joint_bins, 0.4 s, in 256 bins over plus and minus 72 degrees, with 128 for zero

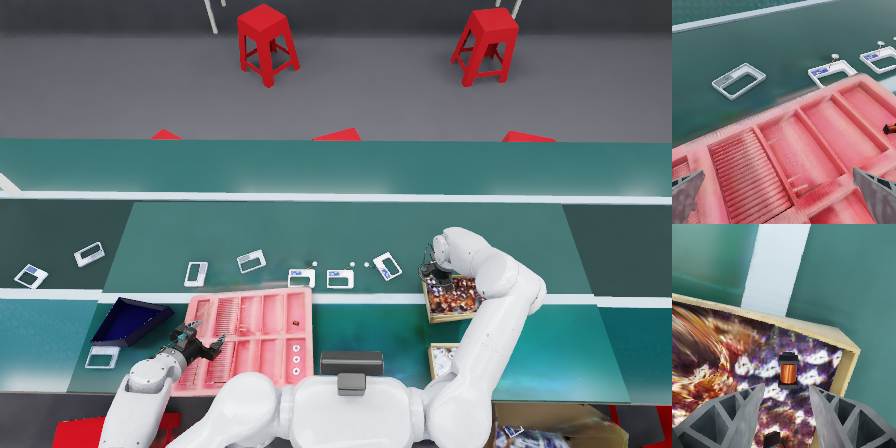R joints 20 -60 -72 -76 46 -3 43, 453 -299 78, 0 0 -100, 97 26 0, 24. L joints 13 43 26 -121 -59 -3 -27, 248 399 177, 74 -31 -60, -39 -92 -1, 83. Camera -97 19 1319, 53 2 -85, 2 -100 -1

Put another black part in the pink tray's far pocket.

123 127 129 131 128 128 126 77 128 128 128 128 128 128 128 255
